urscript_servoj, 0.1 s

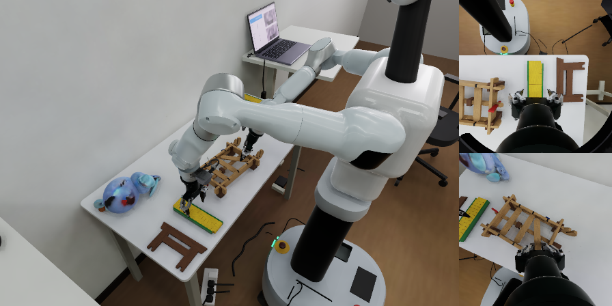R joints 15 61 -78 98 127 -24 54, 478 -27 67, 30 12 -95, 37 -93 0, 23. L joints -46 -59 129 -82 28 -35 14, 483 312 57, 0 0 -100, 2 100 0, 82. Camera -2 800 962, 41 -62 -67, -84 -55 0
servoj([0.2553, 1.0599, -1.3571, 1.7171, 2.2208, -0.4116, 0.9471]) # right
rq_move(183) # right
servoj([-0.7943, -1.0250, 2.2490, -1.4291, 0.4923, -0.6056, 0.2395]) # left
rq_move(5) # left

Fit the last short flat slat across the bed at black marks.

servoj([0.2504, 1.0723, -1.3604, 1.7062, 2.2378, -0.3787, 0.9634]) # right
rq_move(255) # right
rq_move(2) # left
